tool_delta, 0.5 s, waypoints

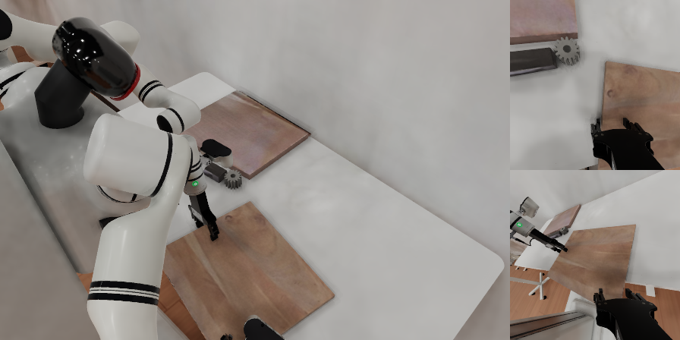R -23 860 328, -4 79 61, 77 42 -49, 59. L -120 869 642, 13 98 -15, 64 -19 -74, 59. Camera 894, 0 71 70, 100 -1 0

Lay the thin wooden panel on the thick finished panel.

R496495524503500499500 L493510503497499499500
